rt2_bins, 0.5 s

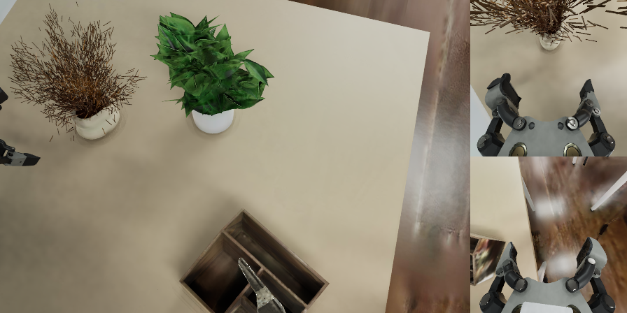R 462 -244 193, 81 13 -58, 14 -99 -3, 121. L 332 590 124, 66 -9 -75, -13 -99 0, 119. Camera 236 7 905, 36 27 -90, 60 -80 0

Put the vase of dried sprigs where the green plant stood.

0 128 128 128 128 128 128 0 157 122 114 128 126 128 0
